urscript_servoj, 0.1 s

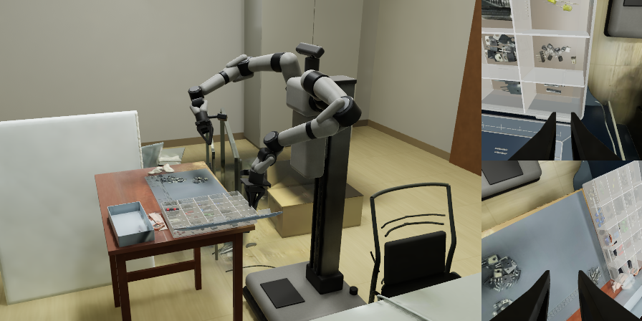R joints -66 62 -71 -85 -14 -62 -41, 382 -177 200, -10 56 -82, 36 79 49, 24. L joints -42 78 -69 -133 -8 45 -43, 336 235 76, 14 -3 -99, -99 -4 -14, 13. Camera 911 1702 823, -32 -88 -34, -94 34 0
servoj([-1.1558, 1.0837, -1.2440, -1.4892, -0.2416, -1.0843, -0.7199]) # right
rq_move(187) # right
servoj([-0.7276, 1.3676, -1.2041, -2.3260, -0.1315, 0.7836, -0.7481]) # left
rq_move(219) # left

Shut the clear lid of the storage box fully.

rq_move(186) # right
servoj([-0.7498, 1.5083, -1.1798, -2.3805, -0.0033, 0.6846, -0.6745]) # left
rq_move(255) # left
